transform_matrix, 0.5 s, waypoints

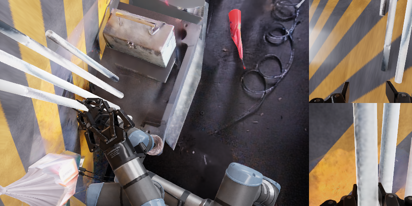R 471 456 1380, 46 86 -23, 89 -45 11, 32. L 408 268 1718, 85 53 -3, -52 83 -20, 57. Camera 298 4 2526, 16 13 -98, 3 -99 -13
right matrix: 0.008 0.887 0.462 0.471 0.252 -0.449 0.857 0.456 0.968 0.110 -0.226 1.380; gripper: 0.032
left matrix: 0.084 -0.522 0.849 0.408 -0.183 0.829 0.528 0.268 -0.980 -0.199 -0.026 1.718; gripper: 0.057

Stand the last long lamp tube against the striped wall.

right matrix: 0.047 0.890 0.454 0.469 0.171 -0.455 0.874 0.506 0.984 0.037 -0.174 1.368; gripper: 0.000
left matrix: 0.083 -0.522 0.849 0.408 -0.182 0.829 0.528 0.268 -0.980 -0.199 -0.026 1.718; gripper: 0.058
